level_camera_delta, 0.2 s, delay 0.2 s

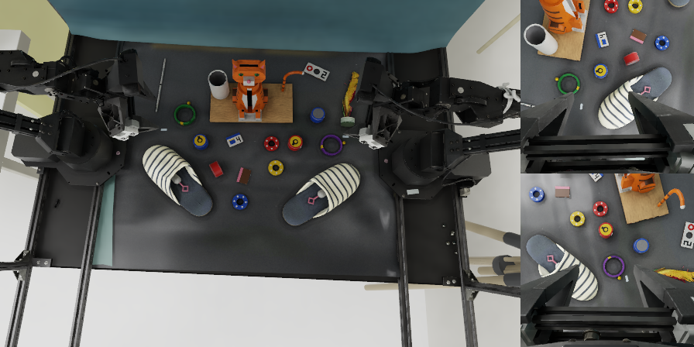R 213 691 295, -52 84 14, 25 -1 97, 65. L -234 688 305, 54 84 8, 16 -2 -99, 65. Camera 943, 1 97 23, 100 -1 0

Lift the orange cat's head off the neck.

R468485529499495496500 L505507503493480504500
